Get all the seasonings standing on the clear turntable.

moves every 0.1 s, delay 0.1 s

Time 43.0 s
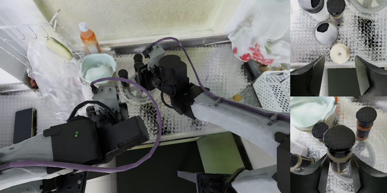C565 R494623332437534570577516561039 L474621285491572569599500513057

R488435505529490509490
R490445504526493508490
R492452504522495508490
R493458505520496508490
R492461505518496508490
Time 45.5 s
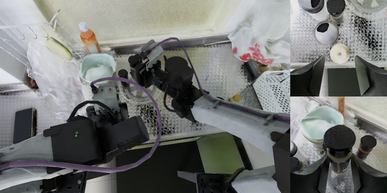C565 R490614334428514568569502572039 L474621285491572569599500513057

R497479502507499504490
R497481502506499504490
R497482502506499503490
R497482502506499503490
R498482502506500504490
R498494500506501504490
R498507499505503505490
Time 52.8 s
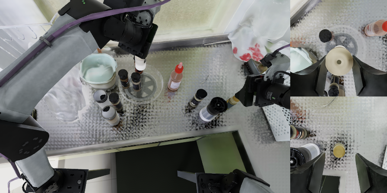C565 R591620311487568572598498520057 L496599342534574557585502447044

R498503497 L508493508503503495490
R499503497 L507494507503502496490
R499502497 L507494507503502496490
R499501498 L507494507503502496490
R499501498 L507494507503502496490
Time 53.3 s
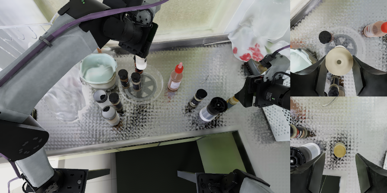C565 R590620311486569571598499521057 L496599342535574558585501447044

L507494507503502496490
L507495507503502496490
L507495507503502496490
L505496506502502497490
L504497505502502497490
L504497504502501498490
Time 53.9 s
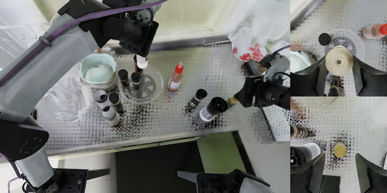C565 R590621310485569571598499521057 L497598343537572558584501446044

L504497504
L504498503
L504497503
L504498503
L504498503
R499509501 L505508503
R499517504 L505518503502500499490
R500522507500501500500 L503529502502499499490
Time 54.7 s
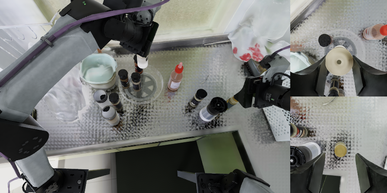C565 R590622310485569570598500521057 L497601343537573558584501446044

R501520513 L503528502505498498490
R502516516503501499500 L504517504508498496490
R503512516503502498500 L503513507509498495490
R502509516503502498500 L502512510510498494490
R501506514503502499500 L502509510510498494490
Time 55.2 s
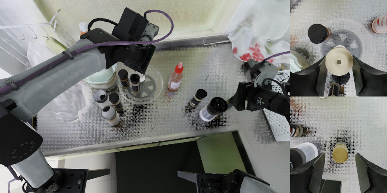C565 R590631311484571569598501521057 L495621341534577555584501446044

R501503512503502499460 L504506509509498495490
R501501509502502499460 L504502510509498495490
R501500508502502499470 L504498510508498495490
R500500507501502499484 L503499509507498496490
R500500507501502499484 L502496508506498497514
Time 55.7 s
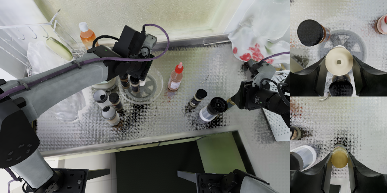C565 R591632312485570570598501521029 L496630341535574557584501446044

R500500507501502499484 L501496506505498498511
R500489507 L499495504504498499508
R500478507 L499493504503498499500
R499463507 L498489502503498499500
R498450508 L497485500503498499500
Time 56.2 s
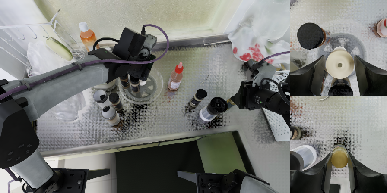C565 R591631312484570570598501521029 L496631342537572559584501446054

R496443507502501499490 L496482498503498499500
R495458502 L496482498503498499500
R483455500500498500490 L492474493
R470448501499495500490 L489468488
R462445505500491500490 L486467482500498501525
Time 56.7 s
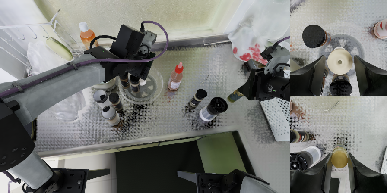C565 R588616315483569570597500524029 L496626342538570560584500446054

R461452506501491500490 L484468478500498501525
R462469503498491500490 L483472476499498502516
R472484500496495500490 L486483480499498502500
R472485503496495500490 L483493477497497503500
R469483506498494500490 L481500473496496503500
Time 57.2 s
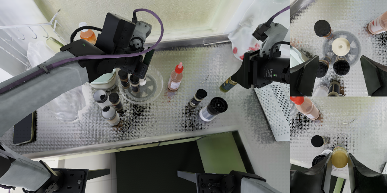C565 R574601317472568568592499539029 L492613337539567563585500447079

R461479510499491500490 L479500469496495503500
R470482508500494500490 L484497475498496502500
R470484508500494499490 L484495475499495501500
R466486508500493499490 L483497474499495501500
R458484510501490499490 L480499470498494501500
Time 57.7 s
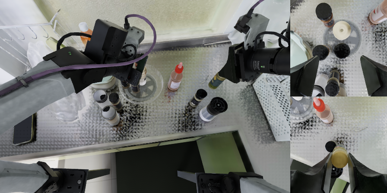C565 R561597320463569562586500551029 L486612328537569562586501449079

R468486509501493500490 L485498476498495501500
R469487509501494500490 L484498477499495501500
R466487510501493500490 L483500475498494501500
R456486511501491500490 L480503469498494502500
R466488509501493500490 L484500476498494501500
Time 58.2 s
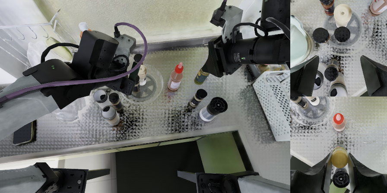C565 R546594323454570555577500564029 L481611319535569563587500451079

R467489509501493500490 L483501476498494501500
R464489509501493500490 L481503475498494501500
R455487510501490500490 L478506470497494502500
R464489507501492500490 L483504476498495502500
R465491507501493500490 L483503477498494502500
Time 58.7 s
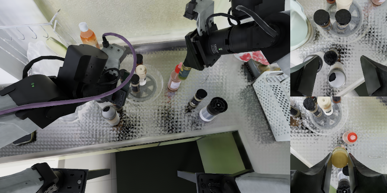C565 R531592326447569548567500574029 L475610310534569564589499454079

R463492507501492500490 L481506475498494502500
R454491509502490500490 L477509470497494503500
R462492507502492500490 L481506477498494502500
R463494506501494500490 L482509479498495502500
R463495505501495500490 L483515480498495503500
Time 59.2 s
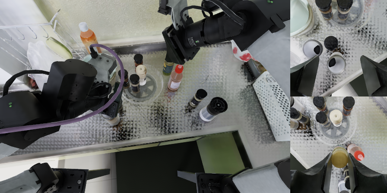C565 R518591329442570542559500581029 L470610302532569565590498457079

R460495507501496500490 L482519478497495503500
R463498506501497500490 L484515481498496503500
R477498504 L487509488499496502500
R486503504 L491511494499496502500
R490506504 L493514497499496502500
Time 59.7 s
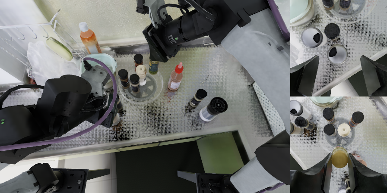C565 R506592331438569537552500585029 L467614296531569565591498459079

R488508504 L495515499499497502500
R487511505 L497512501500497501500
R487507506503502501490 L500507503501497500500
R487504508504502502490 L501506504502498499500
R487502508504502502490 L501506504502498499500
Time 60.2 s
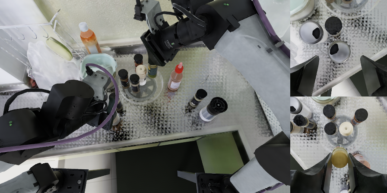C565 R505596331440571535552502585029 L465619295529572563591499459079

R486501507504502502490 L500507504
R487500507504502502490 L501505503
R488499506504502502490 L501503503
R490497506504502501490 L501502503
R491495506504502501490 L501501503
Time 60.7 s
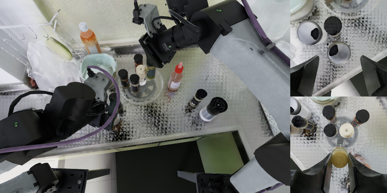C565 R504599331439571535552502585029 L465620295529571564591499459079

R491494506504502501490 L500501502
R491494505504502502490 L500502502
R491494505504502502490 L500502502
R491494505504502502490 L500502502
R491494505503502502490 L500502501
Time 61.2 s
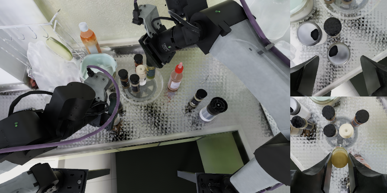C565 R504599331439571536552501585029 L466620295530571564591499459079

R491493505503502502490 L500502502
R492494504503502501490 L499502502
R494494504503502501490 L499502502
R494494504503502501490 L499502501
R494494504503502501490 L499502501
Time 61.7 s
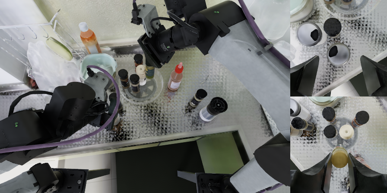C565 R503599332439571536552501585029 L466620295530571564591499459079

R494494504503501501490 L499502501
R494494504503501501490 L499502501
R494494504503501501490 L499502501
R494494504503501501490 L499502502
R494494504503501501490 L498502502
R494494504503501501490 L499501502
R495494504502501501490 L499501501
R496495504
R498495504
R498497503
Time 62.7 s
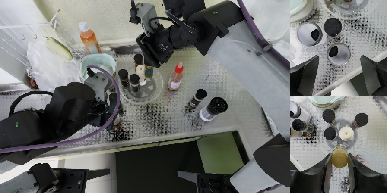C565 R502598332439570538553500585029 L466620295530570564591499459079

R498498503
R498498503
R498498503
R498498503
R498498503
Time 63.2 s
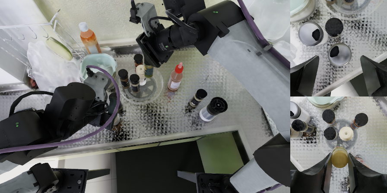C565 R502598332439570538553500585029 L465621296529570565592499461079

R498499503
R499500502
hold
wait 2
R499510498500502500490 L501510501
R498519495500505500490 L502519503499499501500
